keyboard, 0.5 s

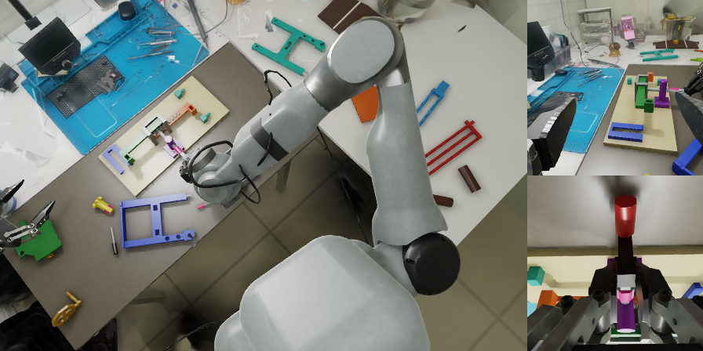R -194 1018 320, -39 83 39, -71 0 -70, 17. L -480 860 198, 53 17 83, 85 0 -53, 79. Camera 1074, 0 96 26, 100 0 0

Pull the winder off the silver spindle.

R> d7 r1 s3 k1 e1 x17
